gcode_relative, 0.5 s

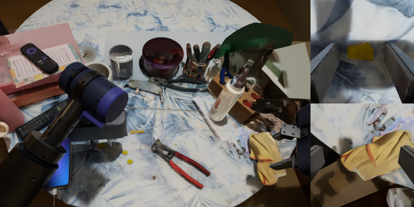R 351 -201 150, 7 12 -99, 89 -45 0, 73. L 442 242 17, 0 0 -100, 2 -100 0, 43. Camera 212 146 618, 51 -11 -85, -8 -99 8

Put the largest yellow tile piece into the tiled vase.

T1 G91 G1 X0.0 Y0.0 Z0.0 A0.0 B0.0 C0.0 S71.3
T2 G91 G1 X-0.3 Y0.2 Z0.0 A0.0 B0.0 C0.0 S29.6
